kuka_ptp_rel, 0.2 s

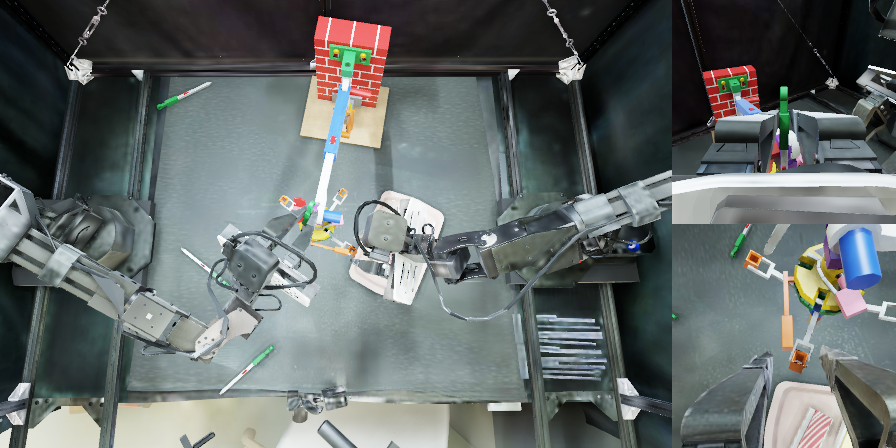R joints 18 -14 31 -39 37 56, -54 -56 230, 16 72 -68, 98 -22 0, 29. L joints -31 7 12 83 83 -108, -16 24 312, 81 -57 -15, -58 -82 0, 7. Camera -165 -10 877, 23 -1 -97, -1 -100 1

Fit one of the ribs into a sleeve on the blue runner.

R: PTP_REL {A1 -0.05, A2 0.90, A3 -0.38, A4 -0.57, A5 -0.27, A6 0.67}
R: GRIP(30.5)
L: GRIP(0.0)
